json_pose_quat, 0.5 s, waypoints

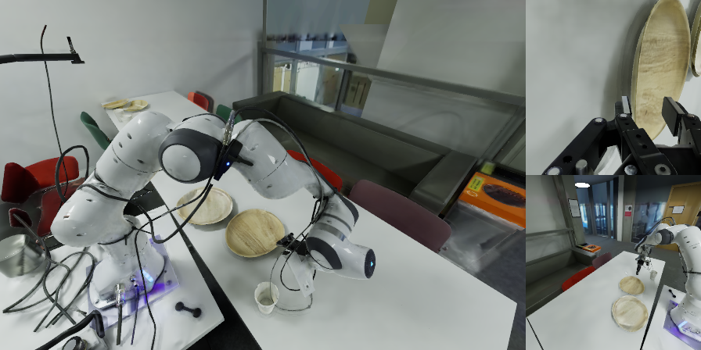R 437 -238 67, -15 76 -64, -9 63 77, 38. Camera 98 -564 771, 47 63 -61, 81 -59 2
{"arm": {"position": [0.437, -0.238, 0.067], "rotation": [0.047, 0.072, -0.902, -0.424], "gripper": 0.038}}

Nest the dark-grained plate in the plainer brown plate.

{"arm": {"position": [0.433, -0.187, 0.036], "rotation": [0.038, 0.076, -0.902, -0.423]}}
